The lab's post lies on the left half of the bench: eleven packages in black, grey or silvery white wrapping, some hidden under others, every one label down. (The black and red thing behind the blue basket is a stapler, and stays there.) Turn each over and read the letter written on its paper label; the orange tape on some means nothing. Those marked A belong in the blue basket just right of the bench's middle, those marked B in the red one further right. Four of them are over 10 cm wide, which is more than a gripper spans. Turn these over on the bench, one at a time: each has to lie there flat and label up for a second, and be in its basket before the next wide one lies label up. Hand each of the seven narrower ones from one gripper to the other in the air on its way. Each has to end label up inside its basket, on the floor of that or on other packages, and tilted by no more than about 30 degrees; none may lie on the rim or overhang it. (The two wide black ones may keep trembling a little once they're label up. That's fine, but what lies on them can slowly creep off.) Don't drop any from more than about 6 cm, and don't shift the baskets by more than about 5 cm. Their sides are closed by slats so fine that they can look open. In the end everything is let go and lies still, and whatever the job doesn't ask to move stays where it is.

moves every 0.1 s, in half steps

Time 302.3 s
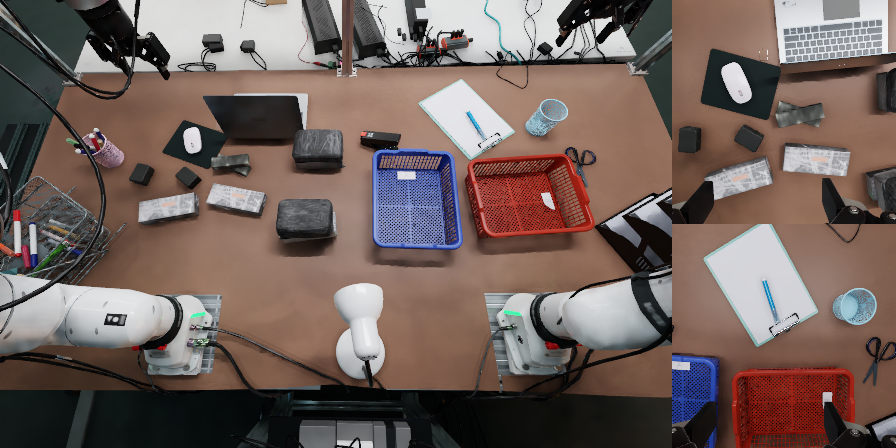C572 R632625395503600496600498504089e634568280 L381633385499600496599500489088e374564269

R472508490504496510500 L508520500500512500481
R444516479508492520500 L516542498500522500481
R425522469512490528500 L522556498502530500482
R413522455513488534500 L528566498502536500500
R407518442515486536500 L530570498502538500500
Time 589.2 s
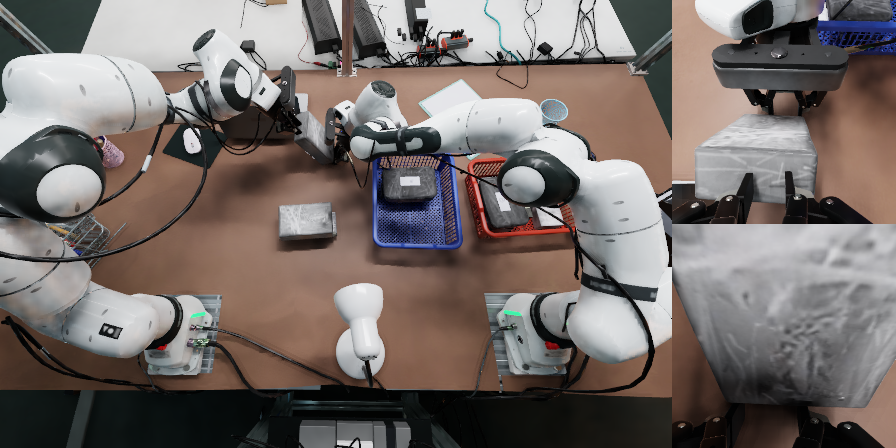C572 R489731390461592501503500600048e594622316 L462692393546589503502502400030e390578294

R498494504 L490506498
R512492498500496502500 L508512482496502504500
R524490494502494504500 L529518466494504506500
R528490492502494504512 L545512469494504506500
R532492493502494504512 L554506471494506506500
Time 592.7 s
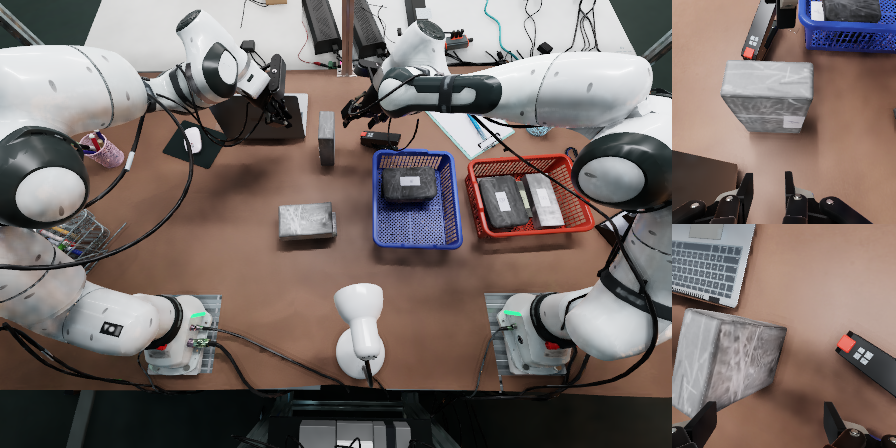C572 R507691392460592502590539518088e606592304 L455684393543590501502500400030e387575291

R514460490480536490500 L445486467
R508452494486522488500 L465486467
R508454500492514488500 L473486468
R514464504494510488500 L474486470
R520476508496506488500 L474486470
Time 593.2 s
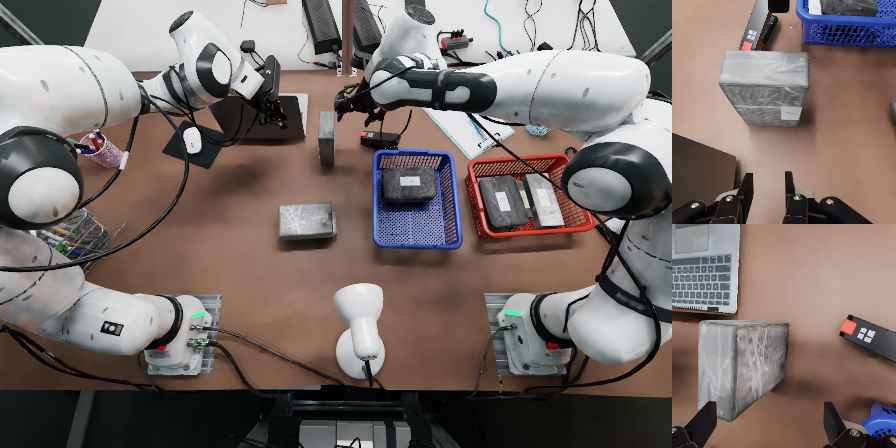C572 R503684391465594501594535504088e602592302 L452683392543590500501500400030e386574289

R522484510496506490500 L474486474
R520488512496506490500 L478488482
R516490512496506490500 L488492490
R516490512498504490500 L496498496
R518492510498504492500
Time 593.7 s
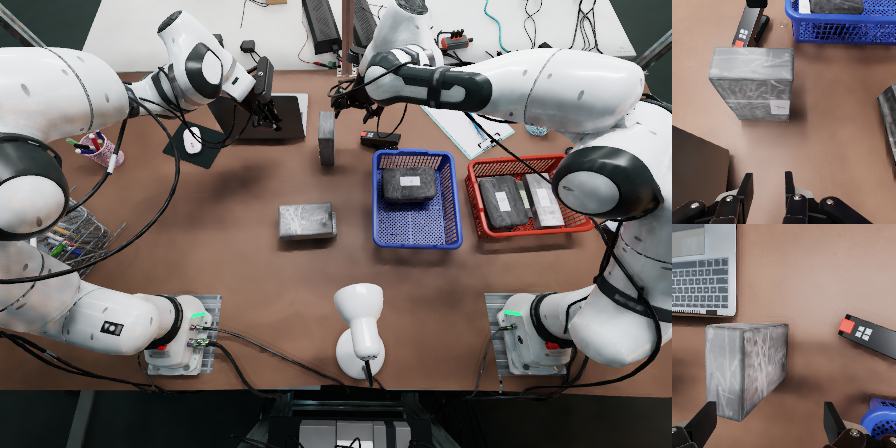C572 R501682392469595501595531501088e600594303 L449681388543590499500500400030e384571285

R522496508498502494500 L504506506
R528498508 L504506506
R530498508 L506504508
R530498506 L506504508
R530498506 L504504508
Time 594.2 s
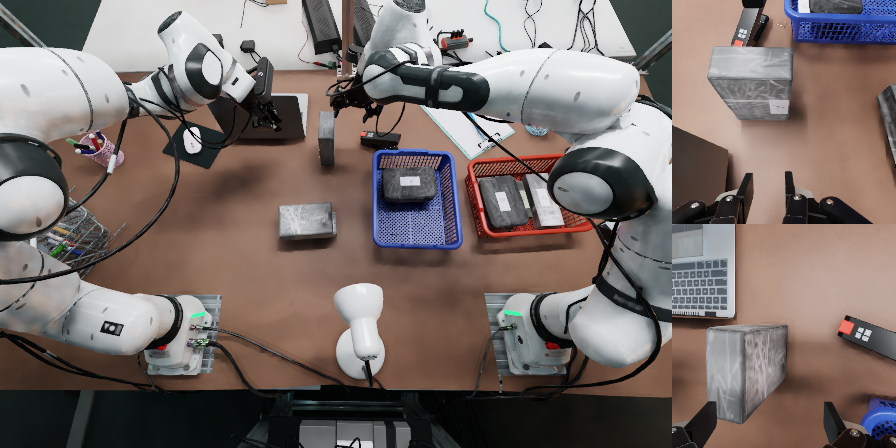C572 R502682392470595501595530500088e599595303 L449681388543590499500499400030e384571285

R526496504 L504504508
R518496500 L506504508
R512494498 L506502508
R508494496 L506500508
R506494496 L504498508
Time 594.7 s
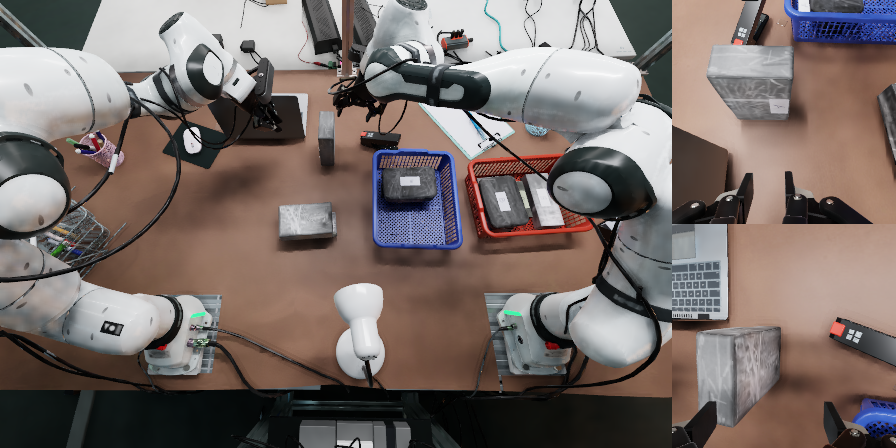C572 R504682393471596500596529499088e599595303 L449682388543590499500499400030e385572286

R506494496 L504498506
R504494496 L502498504
R504496494
R502500494
R502502494
